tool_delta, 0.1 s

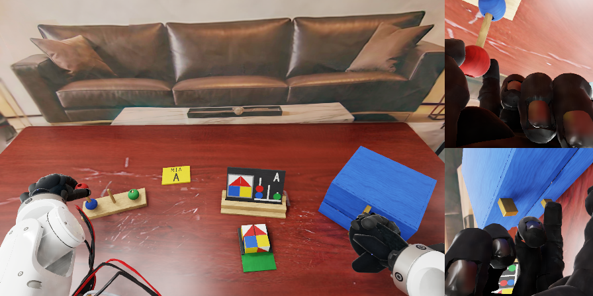R 350 515 240, 68 71 18, 38 -13 -92, 25, tips -53 -138 167, -25 -167 161, -30 -151 102, -14 -149 95, -3 -130 70. L -373 521 396, 30 71 64, -90 0 43, 27, tips -25 136 201, -10 164 190, -1 133 118, 2 131 100, 14 126 83. Camera 616, 0 68 73, 100 0 0

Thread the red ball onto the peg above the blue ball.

R500500500500500500503t500500500i500500500r500500500 L507499506500500500483t500500500i500500500m500500500l500500500
